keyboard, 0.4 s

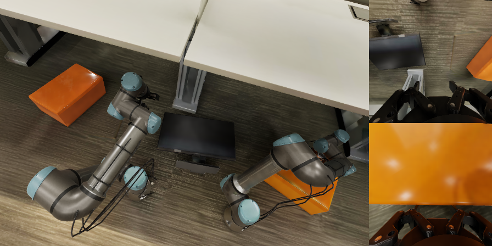R 986 1161 543, -2 100 -3, -79 0 61, 88. L -99 853 719, 12 86 49, -97 1 22, 87. Camera 1289, 10 83 55, 99 -12 0

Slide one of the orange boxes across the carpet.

R> a3 s3
